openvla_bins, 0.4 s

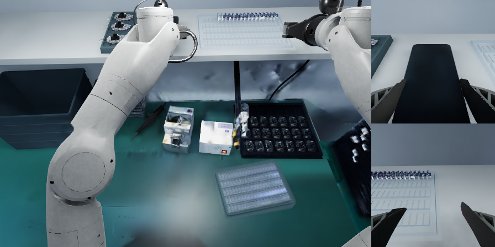R 340 -288 656, 0 -45 89, 100 -1 -1, 81. L -62 -299 716, 1 -39 92, 100 -2 -2, 75. Camera 995, -2 -58 -82

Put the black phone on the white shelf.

128 128 128 128 128 128 254 128 129 129 128 128 128 109
